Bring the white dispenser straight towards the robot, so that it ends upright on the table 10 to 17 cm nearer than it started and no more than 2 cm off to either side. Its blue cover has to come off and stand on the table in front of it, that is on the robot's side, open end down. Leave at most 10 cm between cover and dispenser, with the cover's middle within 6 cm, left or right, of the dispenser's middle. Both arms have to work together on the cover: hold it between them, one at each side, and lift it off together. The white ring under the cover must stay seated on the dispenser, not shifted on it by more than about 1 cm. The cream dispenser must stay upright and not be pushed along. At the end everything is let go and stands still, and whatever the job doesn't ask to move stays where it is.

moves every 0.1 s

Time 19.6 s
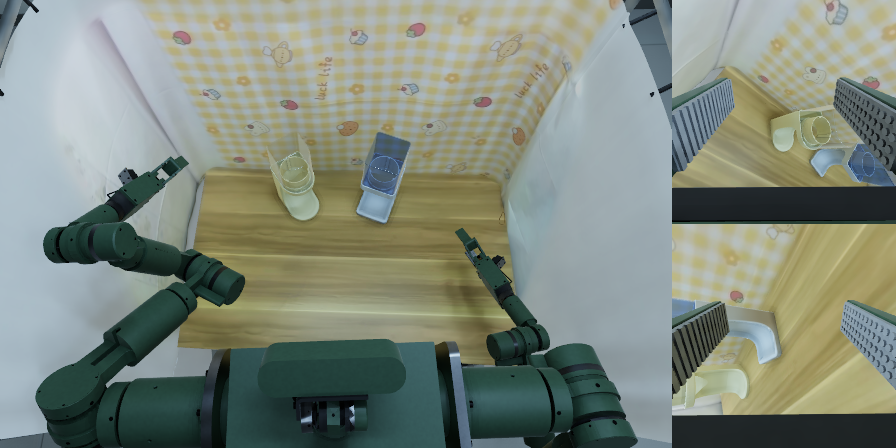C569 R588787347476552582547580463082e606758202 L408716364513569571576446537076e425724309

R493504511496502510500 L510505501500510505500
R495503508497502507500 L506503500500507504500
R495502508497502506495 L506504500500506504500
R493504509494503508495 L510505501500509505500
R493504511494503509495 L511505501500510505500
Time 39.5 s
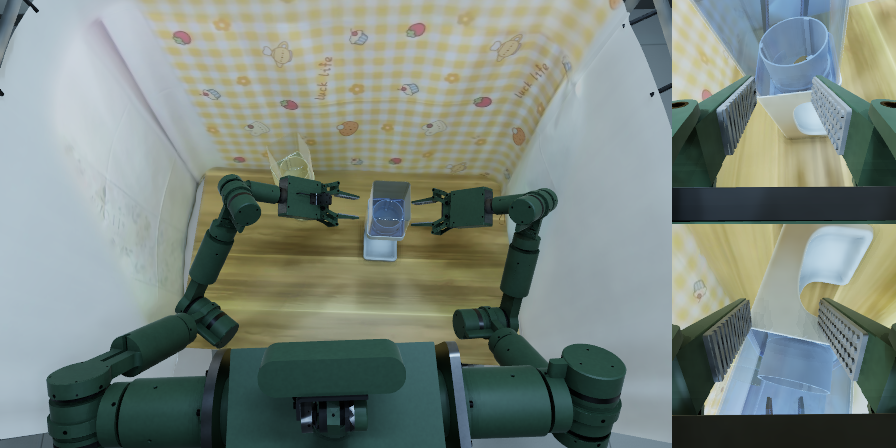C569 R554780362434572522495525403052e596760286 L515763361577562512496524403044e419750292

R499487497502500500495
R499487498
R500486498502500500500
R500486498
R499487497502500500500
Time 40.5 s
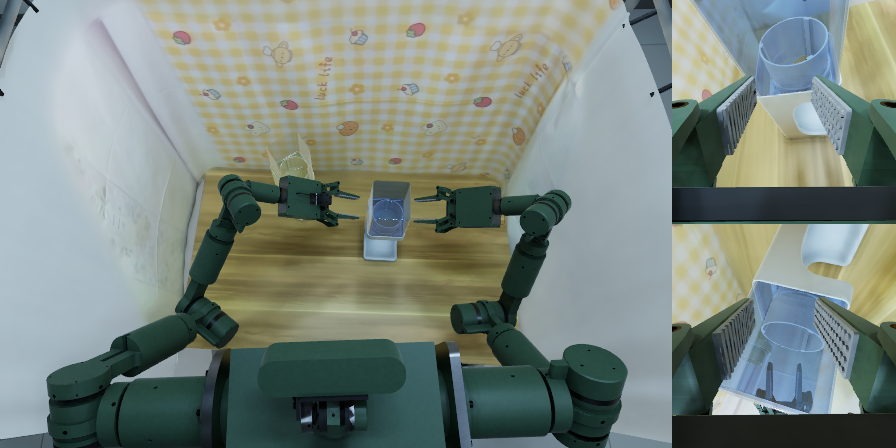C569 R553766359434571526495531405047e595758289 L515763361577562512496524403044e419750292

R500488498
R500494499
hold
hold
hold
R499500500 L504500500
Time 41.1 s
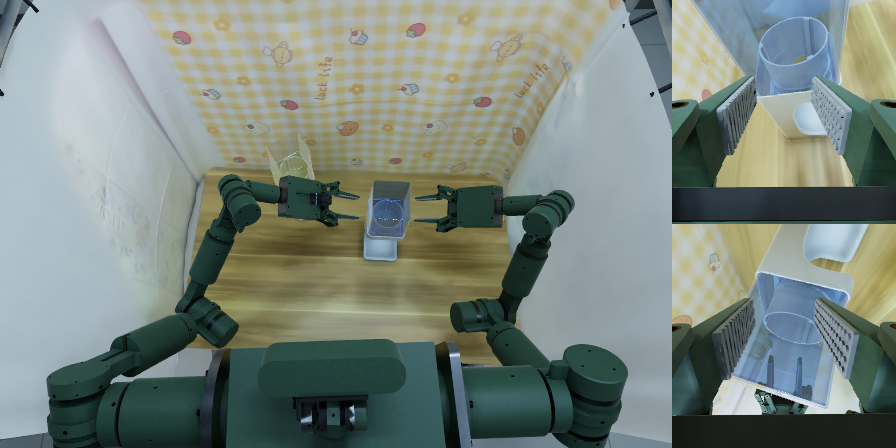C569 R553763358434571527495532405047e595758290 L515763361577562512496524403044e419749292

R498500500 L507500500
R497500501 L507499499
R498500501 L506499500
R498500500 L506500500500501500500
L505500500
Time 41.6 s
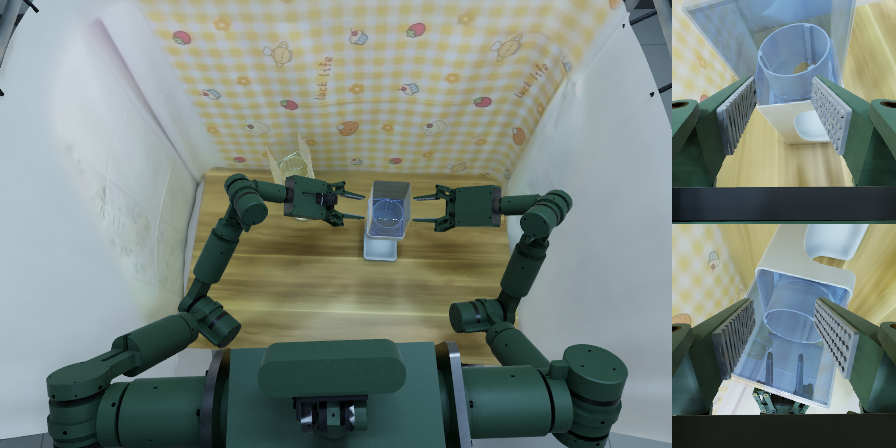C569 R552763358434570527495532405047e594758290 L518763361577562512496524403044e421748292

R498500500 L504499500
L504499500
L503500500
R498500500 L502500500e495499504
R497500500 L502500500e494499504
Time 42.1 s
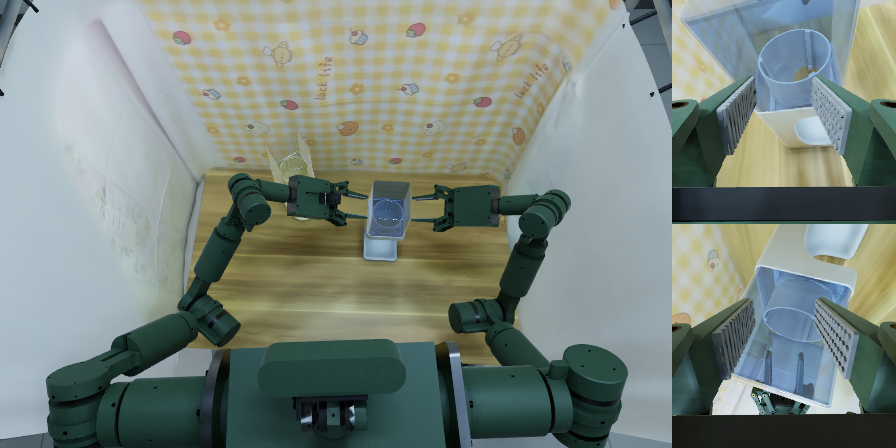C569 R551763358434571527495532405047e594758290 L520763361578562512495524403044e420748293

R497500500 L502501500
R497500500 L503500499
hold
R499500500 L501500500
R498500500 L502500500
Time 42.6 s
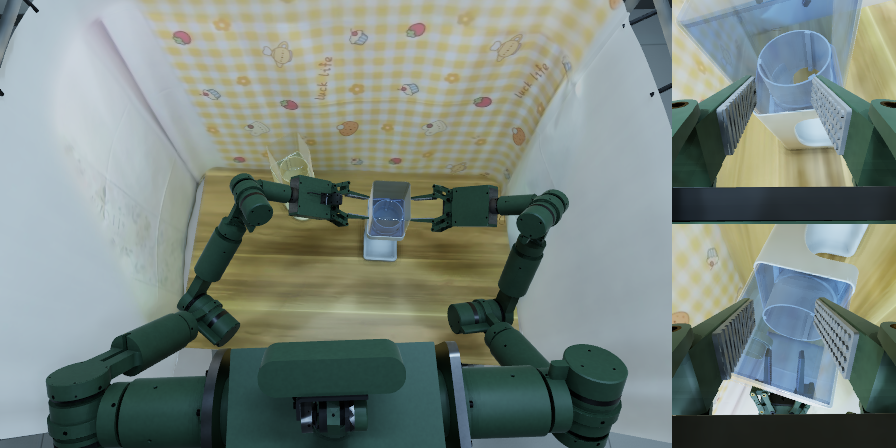C569 R550763358434571527495532405047e593758290 L521763360577562512495524403044e420748294

R497500501 L503500500
hold
R499500500 L501500500
R498500500 L502500500
R498500500 Le495499504
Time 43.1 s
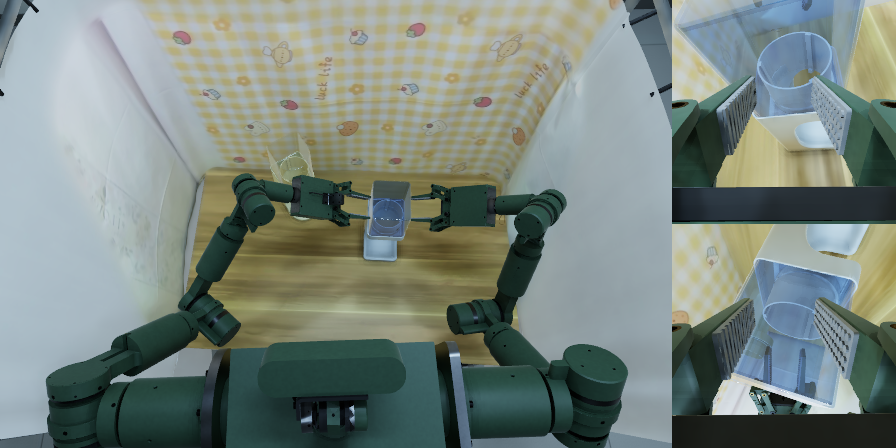C569 R549763359435571527495532405047e592758290 L522763361577562512495524403044e421747294

R498500500 L502500500e495499504
R497500500 L502500500
R498501500
R497500499 L502500499
R496500499 L503500499
R497500499 L503500499
R497500499 L503500499
R497501500 L502500499
R497501500 L503500499
R497500499 L503500499
R496500499 L502500499
R497501499 L503500499
R497501499 L503500499
R496500499 L503500499
R496500500 L503500499
R497501500 L502500499
R497501499 L503500499
R496500499 L503500499
R497496499 L502495499
R498492499 L502491499
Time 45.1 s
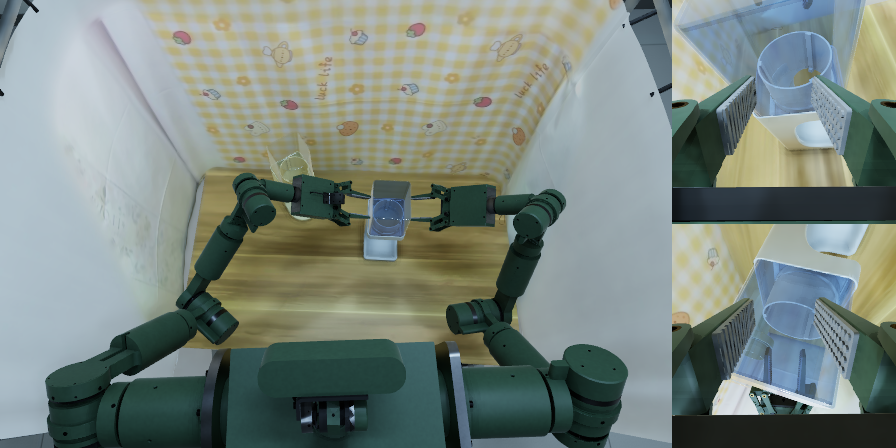C569 R549762359435571527494531405047e592757291 L522762361577563512495524403044e420747295

R498487500 L502487499
R498485500 L502484499
R498485500 L502484500
R498491500 L502490500
R498491500 L501490499
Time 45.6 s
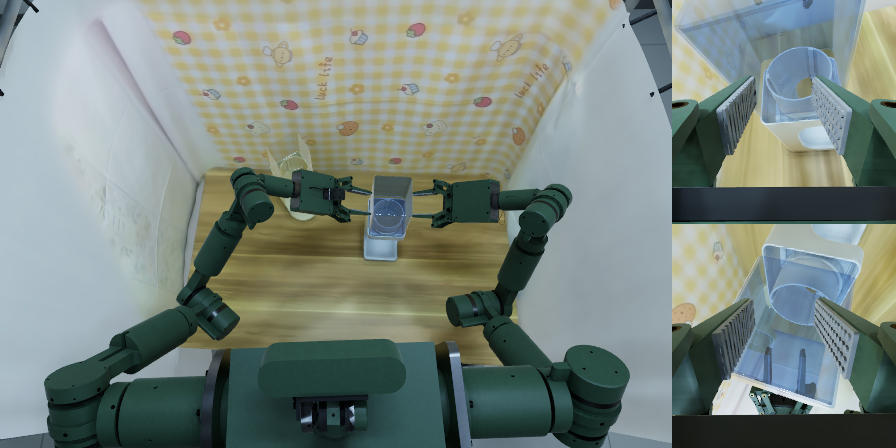C569 R549756359435571527494531405047e592754295 L522757361577563512495524403044e421744297

R498487499 L501486499
R498485500 L502484499
R498488500 L502487499e496493508
R498488500 L502487500e496493508
R498486500 L501486500
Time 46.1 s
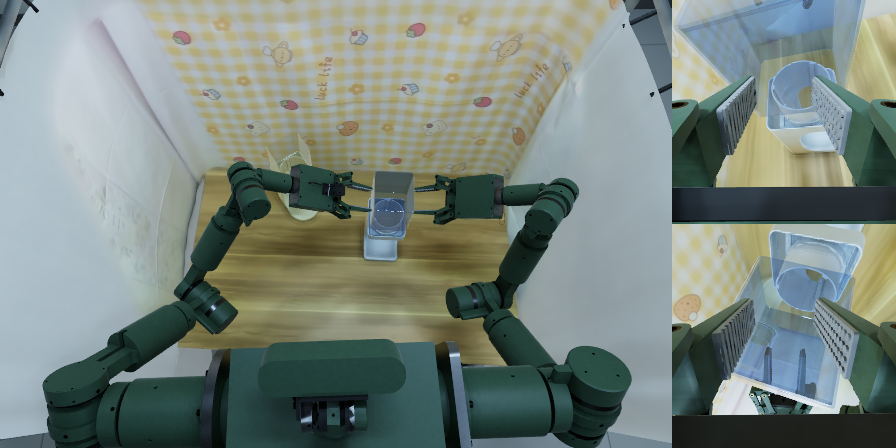C569 R549750359435571527494531405047e591750299 L522750361577563512495524403044e420741300

R498488500 L502487499
R498494500 L502493499
R498498499 L502497499
R498499499 L502498499
R498499500 L502498499
R498499500 L502498499
R498499499 L501498499
R498499499 L501498499
R498499500 L502498499
R498499500 L502499499
R498499499 L502499499
R498499499 L502498499
R498499500 L502498499
R498499500 L502498499
R496499494 L500498493
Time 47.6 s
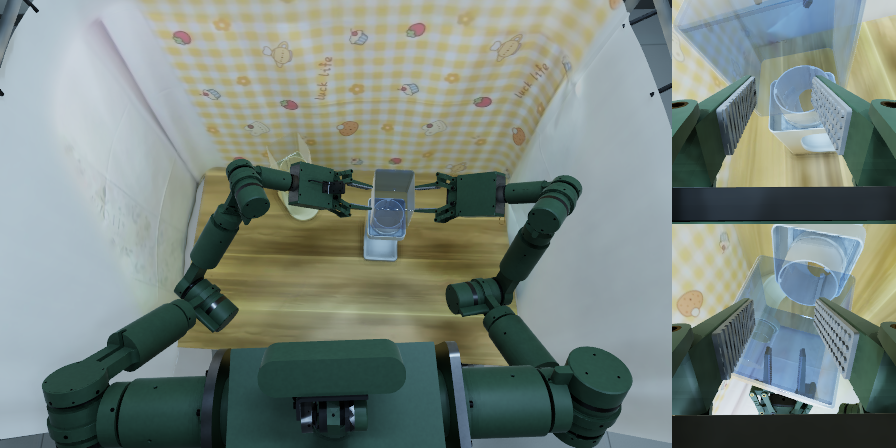C569 R549748358435571527494531405047e590749301 L522748360577563512495524403044e420740301

R495499488 L498498488
R495499489 L499499489
R495499489 L499499488
R494500487 L498499486
R494500486 L498499486
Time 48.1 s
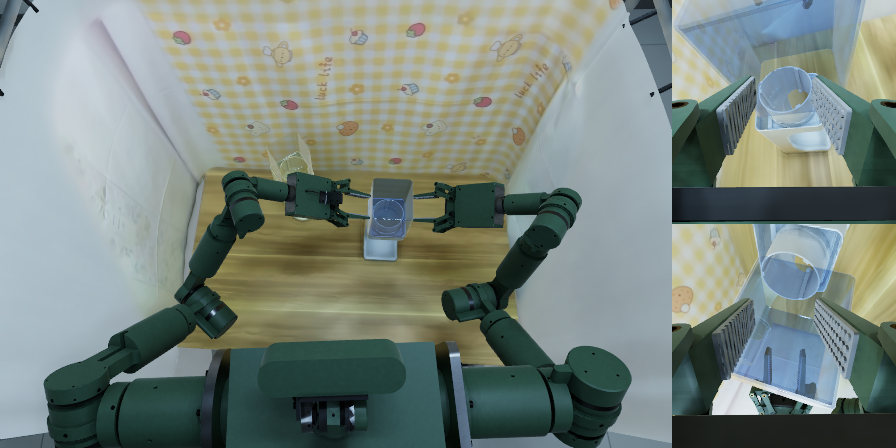C569 R548748352435571527494531405047e588751298 L520748354577563512495524403044e420744298

R494499486 L498499486
R494499486 L498499486
R495499492 L500499491
R495499491 L499499491
R495499488 L498498487
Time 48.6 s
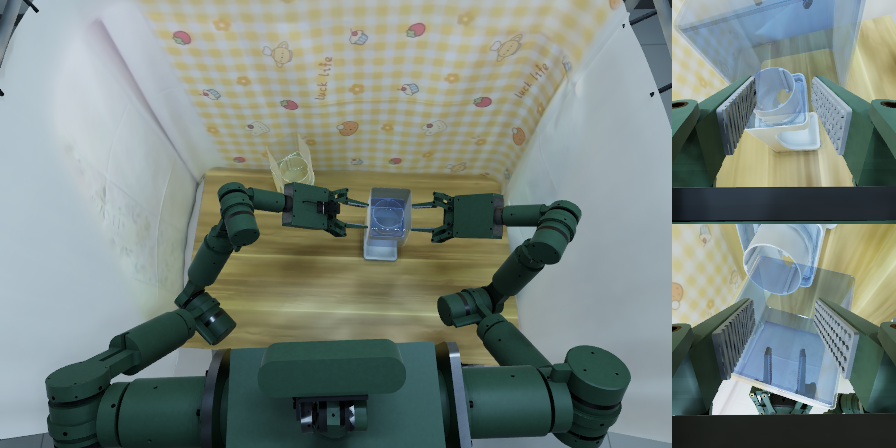C569 R546748346435571527494531405047e586752296 L519748348577563512495524403044e419747295

R494499487 L498499486
R494500486 L498499486
R494499486 L498499486
R494499486e503504495 L498499486
R494499489e506505495 L499499488
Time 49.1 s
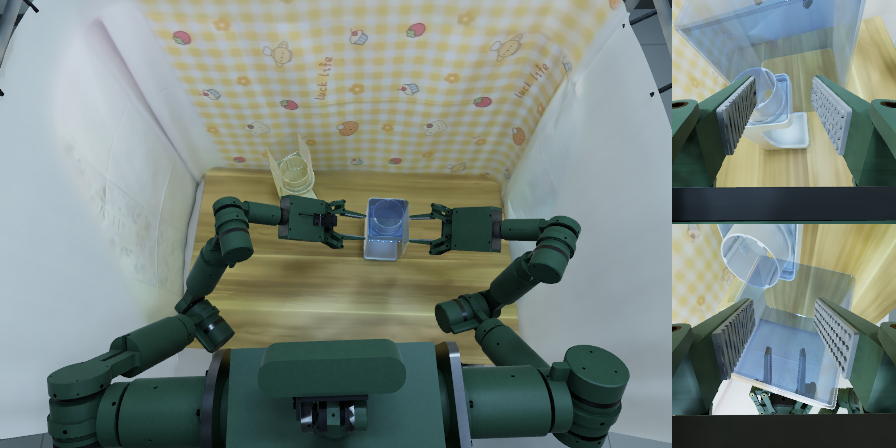C569 R544748339435571527494531405047e584754293 L517748341577563512495524403044e418750292

R495501489 L499500488
R494502487 L498500486
R494501487 L498501486
R494501486 L498501486
R494502486e505506492 L498501486
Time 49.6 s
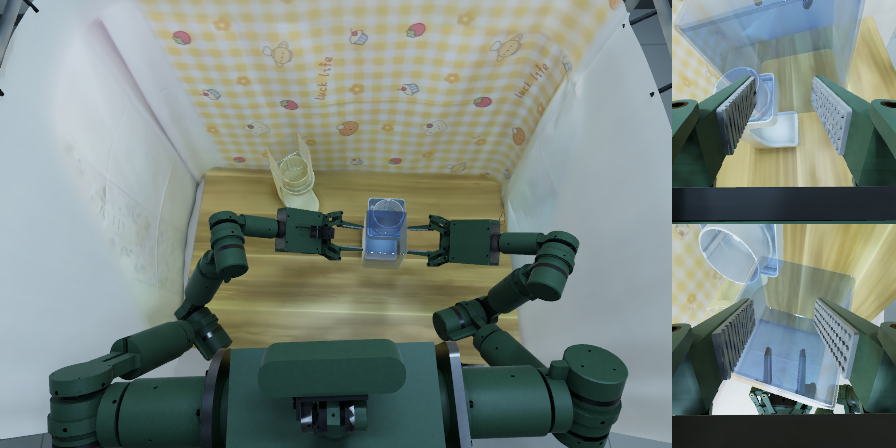C569 R543749332435571527494531405047e583756289 L516749334577563512495524403044e417754288

R494501490e509506494 L499501489
R495505492 L500504492
R495509491 L499508491
R495510491 L499509490
R496509491 L500509491
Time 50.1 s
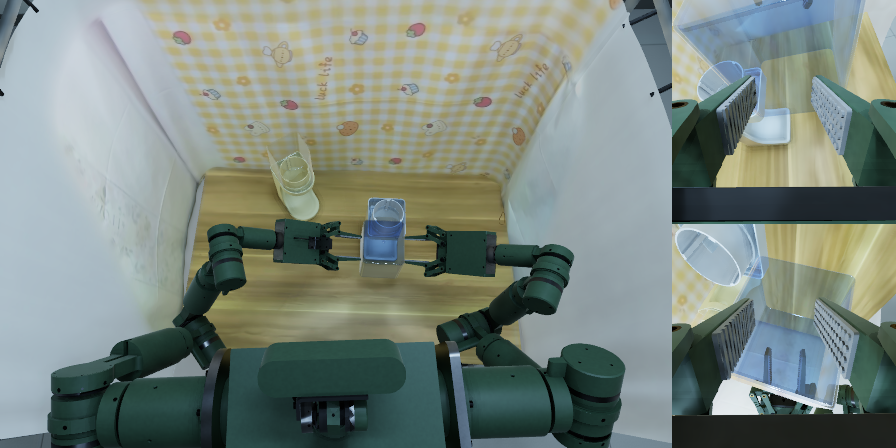C569 R542753327435571527494531405047e586760283 L515753329577563512495524403045e415757284

R496509491 L500509491
R496507493e505507488 L500506493
R497508496e506507487 L501507496
R498511498 L501511497
R497513497 L501512497
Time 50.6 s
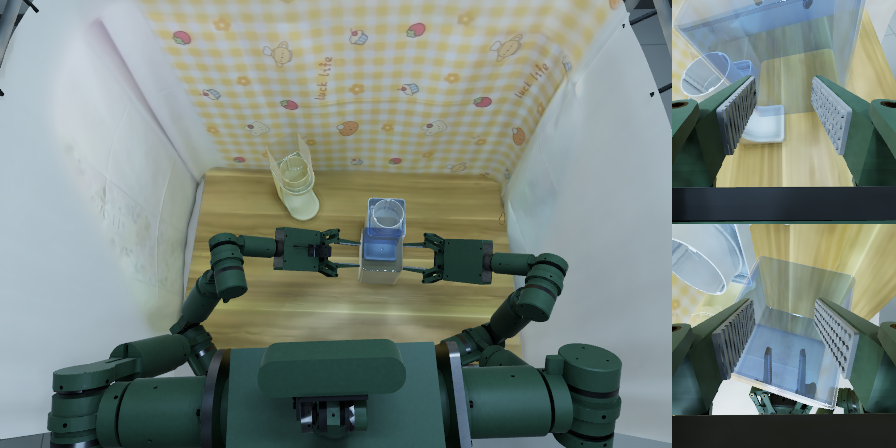C569 R541758325435571527494532405047e588764275 L514759327577563512495524403045e413761279

R497514497 L502513497
R498513497 L502513497
R498513497 L501512497
R497513498 L501512497e502506487
R498512498 L502511497e504505487
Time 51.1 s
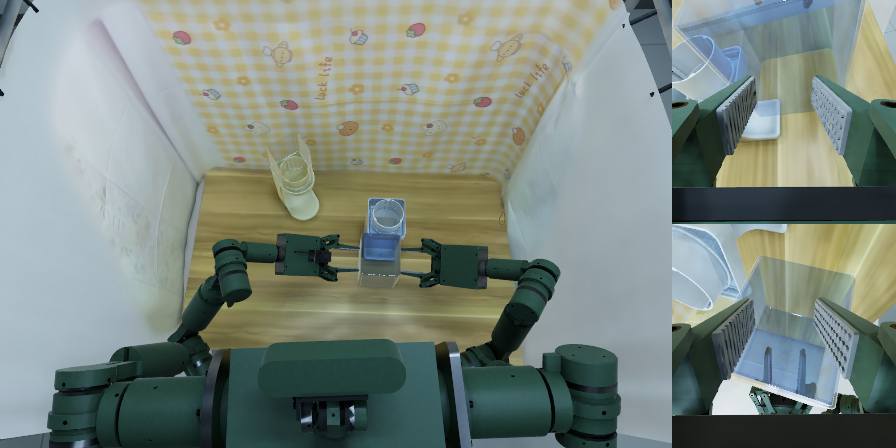C569 R541766324435571528494532405047e591768265 L514766326577563512495524403045e411764274

R498512497 L503511497
R498513498 L502512497
R498513498 L502512497
R499513498 L503512498
R499513498 L503512498
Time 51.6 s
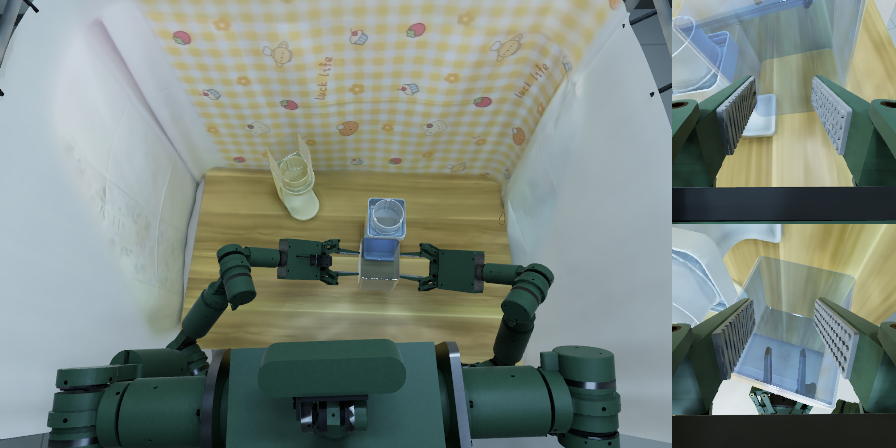C569 R542773323435571528494532405047e593770256 L514773325577563512495524403045e410766269

R499513498 L502512497
R498513498 L502512497e502504488
R498512498 L503511498e504503489
R499512498 L503511498
R499513498e496500486 L503512497
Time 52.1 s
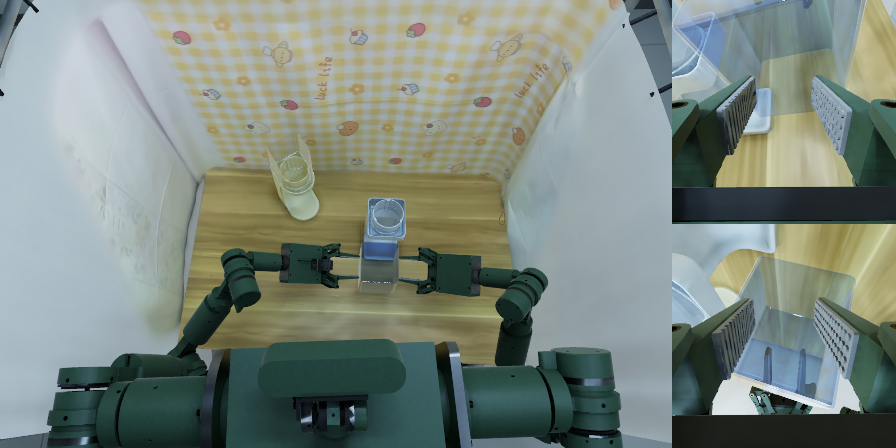C569 R542780323435571528495532405047e594770248 L515781325577563512495524403045e409768264

R499513497e496500485 L503512497
R499512498 L503512498
R499513498 L503512498
R499513498 L504513497
R499513498 L504513497
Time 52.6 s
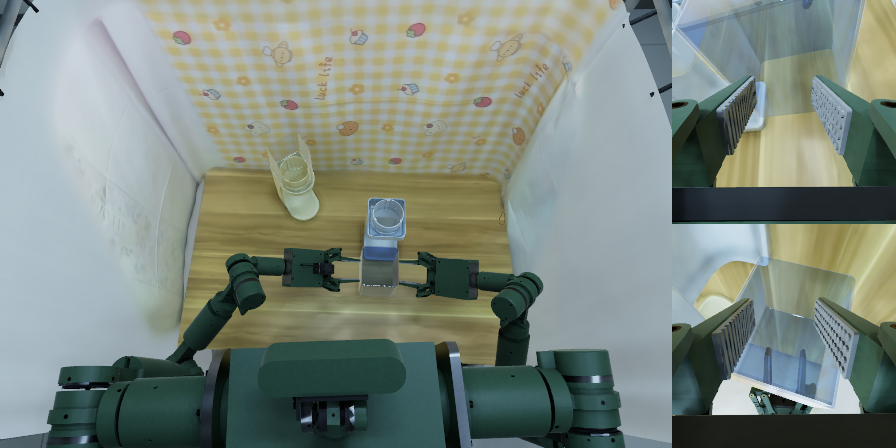C569 R543788322435571528495532405047e594770240 L516788324577563512495524403045e408769260

R499512498 L503511498
R499512498 L503511498e504502491
R499512498 L503511497e504502491
R500512497 L504511497
R499512498 L504512498
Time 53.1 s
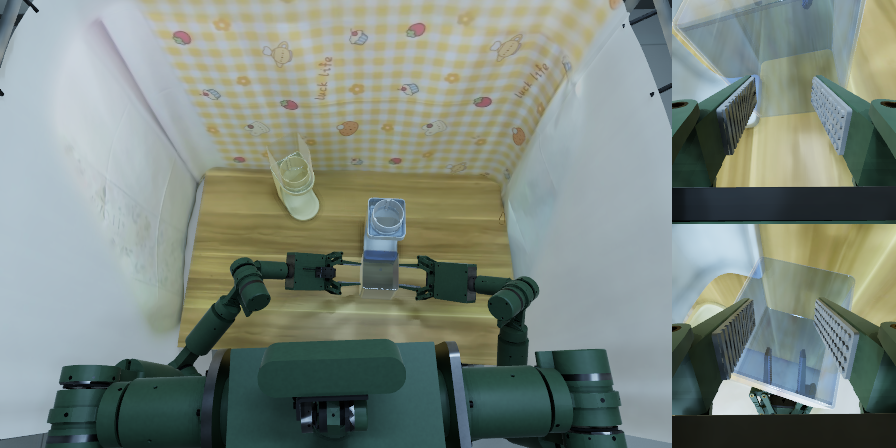C569 R544795322435571528495532405047e595770235 L516795324577563512495524403045e408770256

R499512498 L503512498
R499511498 L503510497
R499510498 L503509497
R499509498 L503508498
R498508498 L503507498
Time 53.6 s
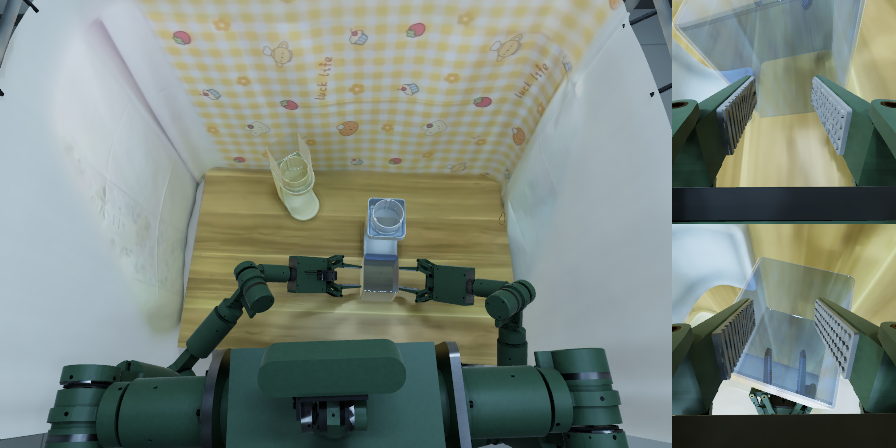C569 R544800322435571528495532405047e595769231 L517800324577563512495524403045e407771254

R498504499 L502504498
R498504499 L502504498
R498505499 L503505499
R498505498 L503505498
R498504498 L502504498
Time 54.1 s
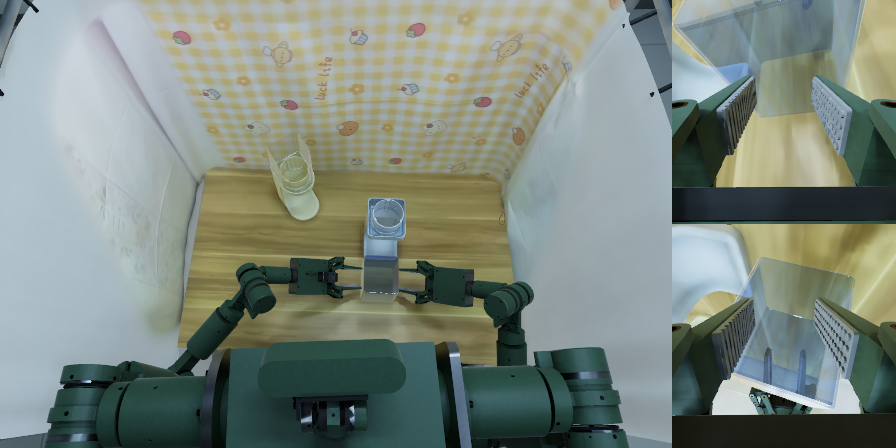C569 R545804321435571528495532405047e596769229 L518804323577563512495524403045e407771253

R498503499 L502503499
R498503499 L502502499
R498503499 L502502498
R498503499 L502502498
R497502499 L502502499
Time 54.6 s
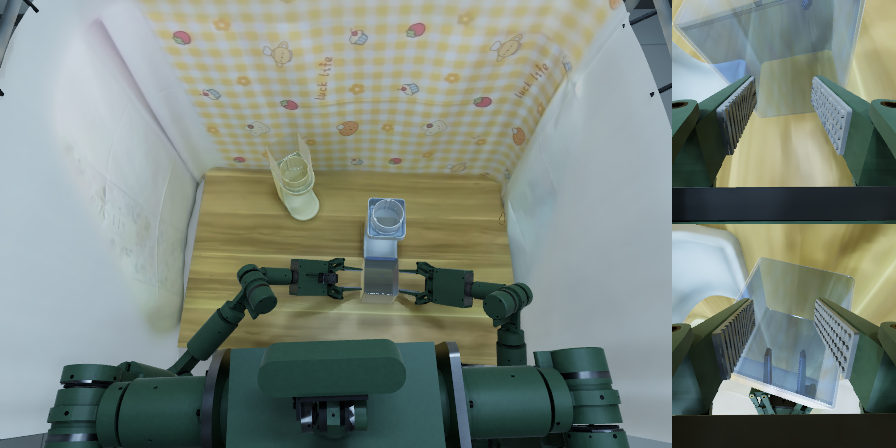C569 R545806321435571527495532405047e596769228 L518806323577563512495524403045e407771253

R497502499 L502502499
R498502499 L502501499
R498500499 L502500499
R498500499 L502500499
R497501499 L502501499
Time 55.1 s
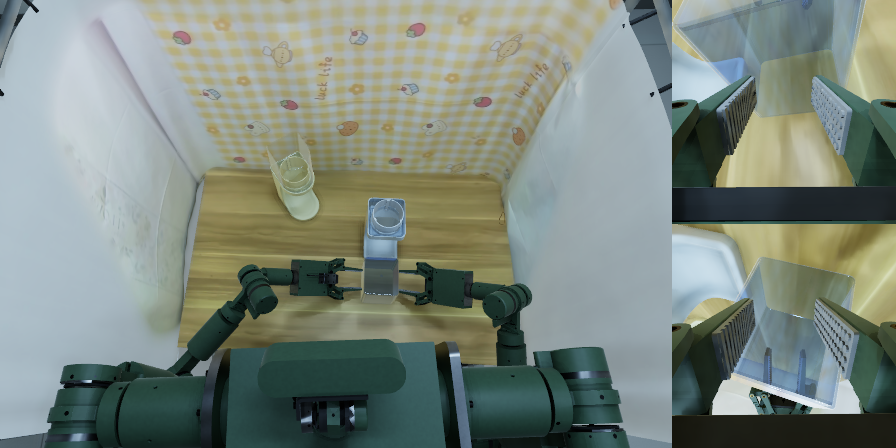C569 R545807321435571528495532405047e596769227 L518807323577563512495524403045e407771252

R497501499 L502501499
R497501500 L502500499
R497502500 L502500499
R498502499 L502501499
R498500499 L502500498
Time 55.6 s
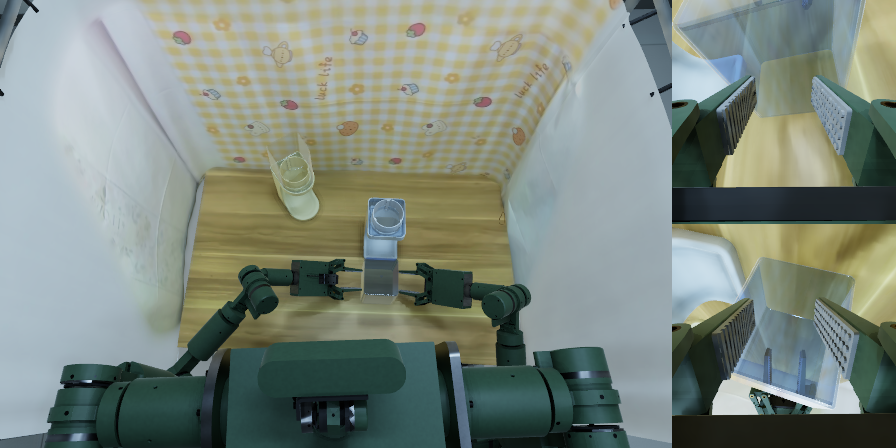C569 R545809321435571527495532405047e596769227 L518809323577563512495524403045e406771252

R497500499 L501499499
R497501499 L501500499
R497501500 L502501499
R497500500 L502500499
R498499499 L502499499
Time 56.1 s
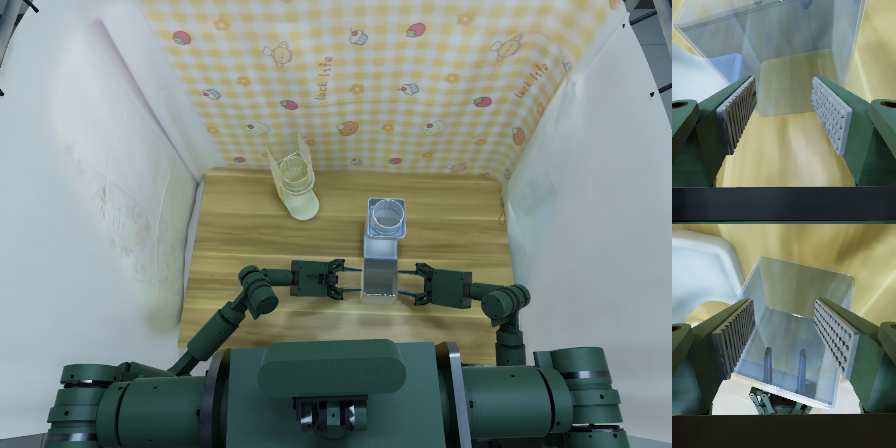C569 R545809321435571528495532405047e596769227 L518809323577563512495524403045e406771252

R498499499 L502499499
R497500499 L502498498
R497500499 L502498498
R498499499 L502499499
R498499499 L502499499
R497499499 L502498499
R497499499 L502498498
R498500499 L502499498
R498500499 L502499499
R497499499 L502498499
R497499499 L502498499
R498500499 L502499499
R500499499 L499499499
R502499499 L497498499
R506498499 L493497500
R511497499 L489497501
R510493500 L490493500
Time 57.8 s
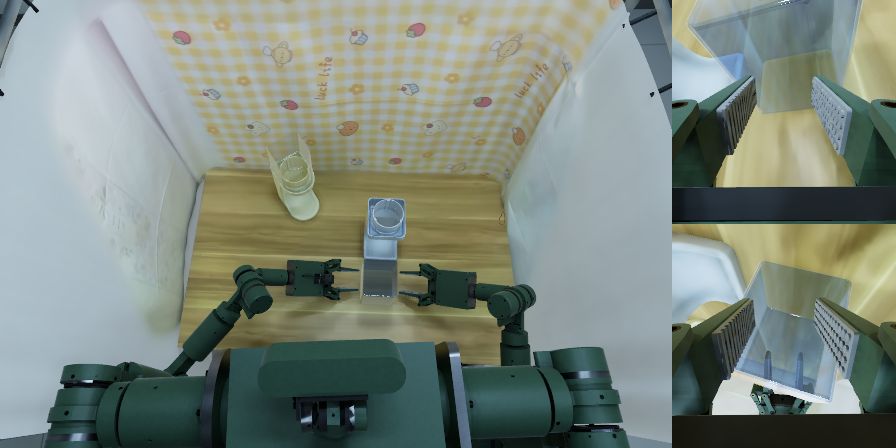C569 R548808320434570527495531405047e598769227 L515807323578562512495524403045e404771252

R507489500 L494489500
R506487500 L495488501
R505488500 L495488501
R503488501 L496488500
R502487501 L498487500
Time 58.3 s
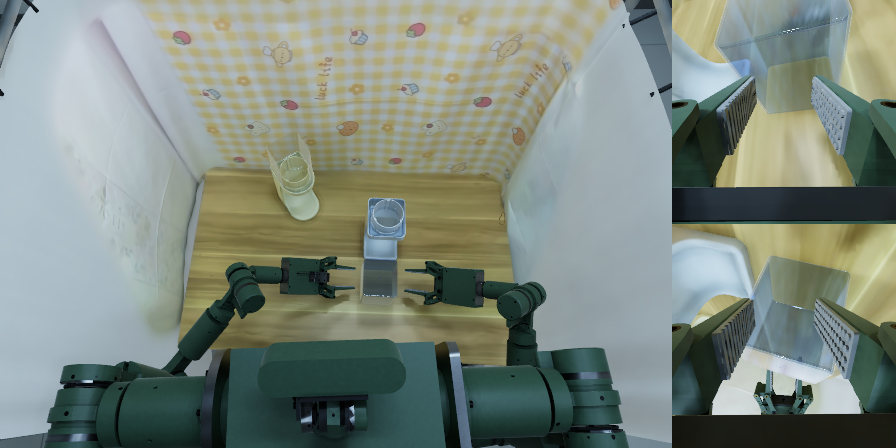C569 R550801320434571527495531405047e600770230 L512801323577562511495524403045e403771253

R502486500 L499486501
R502486500 L499486501
R502486501 L498486500
R501491501 L499491500
R500490501 L500491501
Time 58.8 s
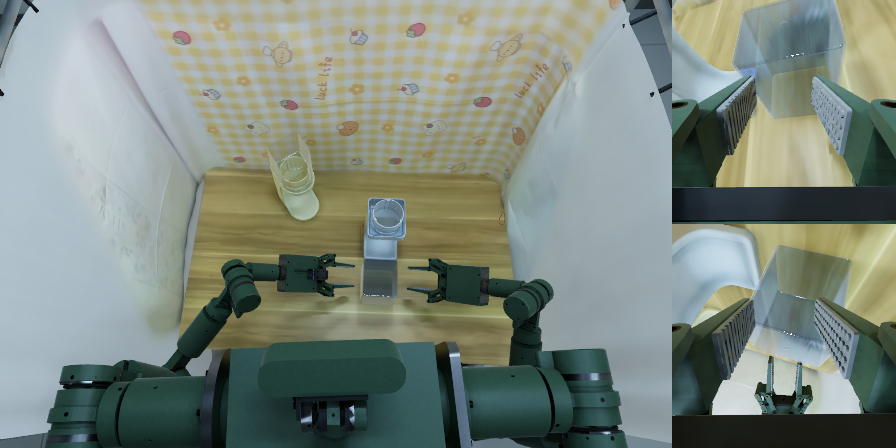C569 R551795320434571527495531405047e600770234 L512794323577562511495524403045e404771255

R500487500 L499487500
R501486500 L499485500
R501490501 L500490501
R500496501 L500496501
hold
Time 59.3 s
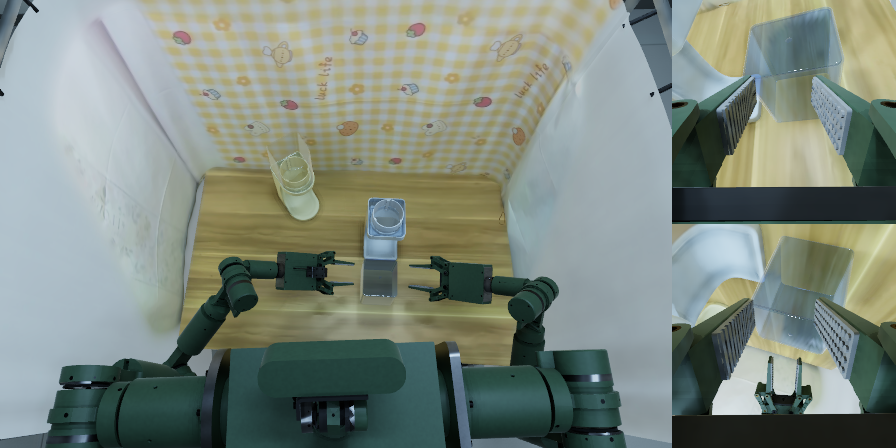C569 R551790320434570527495532405047e601771237 L511790323577562512495524403045e405770257

hold
hold
hold
hold
hold
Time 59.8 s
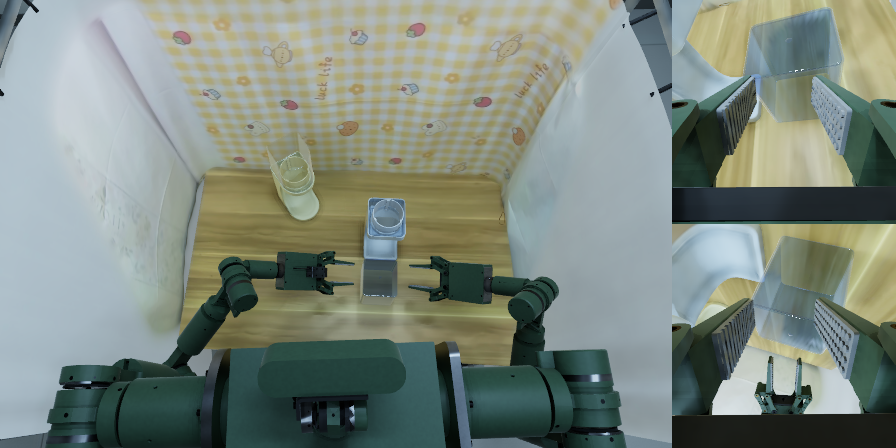C569 R551790320434570527495532405047e601771237 L511790323577562512495524403045e405770257

hold
hold
hold
hold
hold
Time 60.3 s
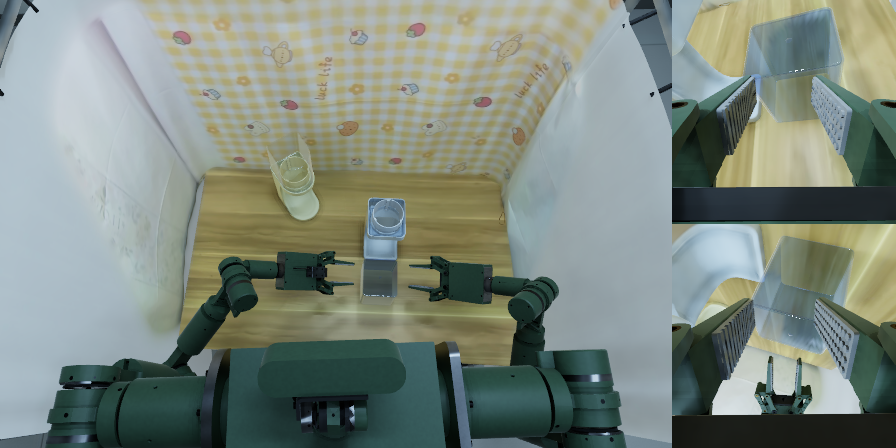C569 R551790320434570527495532405047e601771237 L511790323577562512495524403045e405770257

hold
hold
hold
hold
hold
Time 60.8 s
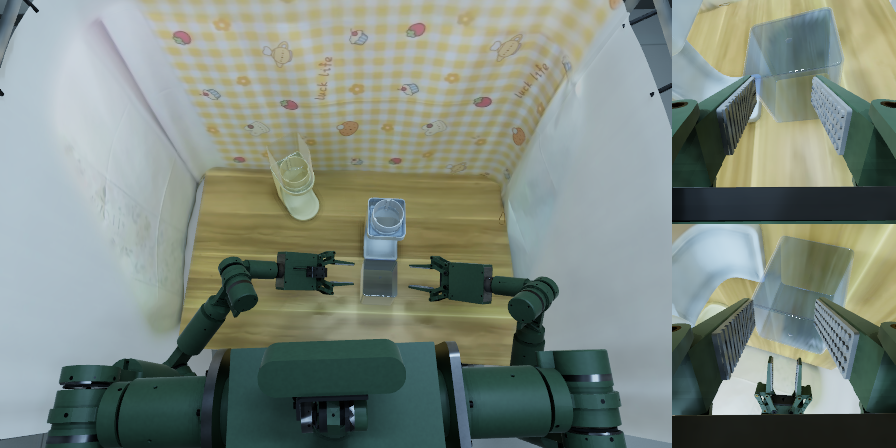C569 R551790320434570527495532405047e601771237 L511790323577562512495524403045e405770257

done
